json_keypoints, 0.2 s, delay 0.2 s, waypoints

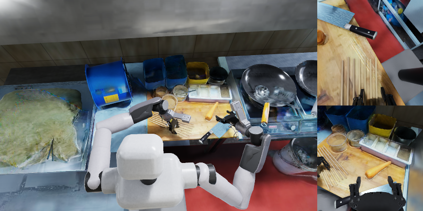R 360 -435 183, 75 29 -60, 37 -93 1, 70. L 351 -167 24, -20 -39 -90, -90 44 1, 45. Camera -137 -46 1193, 50 -1 -87, -5 -100 -2
{"right": {"points": [270.5, -470.3, 254.0, 343.3, -393.1, 182.0, 377.2, -476.9, 183.1]}, "left": {"points": [375.0, -120.2, 131.6, 321.8, -152.5, 23.9, 380.3, -181.5, 23.5]}}

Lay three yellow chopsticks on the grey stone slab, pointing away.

{"left": {"points": [373.1, -116.9, 126.8, 321.1, -147.6, 18.3, 378.2, -176.6, 18.1]}}
